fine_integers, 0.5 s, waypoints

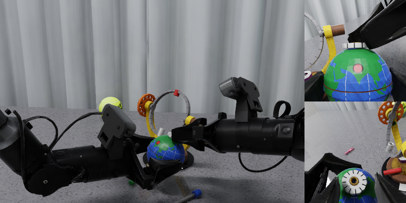R 315 -62 115, 44 86 -26, 77 -51 -38, 40. L 309 -23 76, 60 -79 -12, -80 -58 -16, 73. Camera -311 -83 391, 94 12 -32, 13 -99 0
31543,-6207,11464,-18737,-6714,-11220,3986,30900,-2301,7635,17568,-10494,16789,7284

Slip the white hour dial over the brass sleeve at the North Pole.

32427,-9117,12964,-19036,-7630,-13188,2904,31658,-387,7635,18731,-9234,15029,3294
